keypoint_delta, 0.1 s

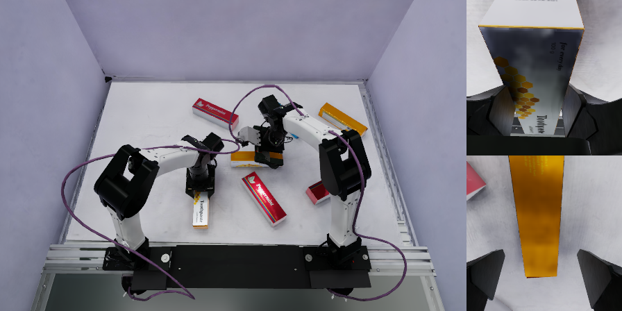R 128 901 514, -27 96 0, 0 0 100, 91. L -118 932 370, -1 100 0, 100 1 2, 44. Camera 960, -1 87 49, 100 1 0

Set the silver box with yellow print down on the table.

R486446511445471493473495490 L496450508509495530523504519
